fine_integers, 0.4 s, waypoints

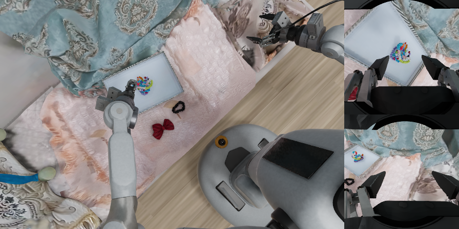R 426 -339 280, 81 20 -55, 25 -97 1, 98. L 604 161 152, 38 -36 -85, 39 -77 50, 74. Camera 318 197 1143, 9 -8 -99, -69 -72 0
42560,-33896,28012,-26532,-3400,-14335,9840,60435,16092,15236,25629,6768,3923,7364

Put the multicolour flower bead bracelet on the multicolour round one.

42560,-33896,28012,-26532,-3400,-14335,9840,60519,15894,16212,25571,6683,3985,9840
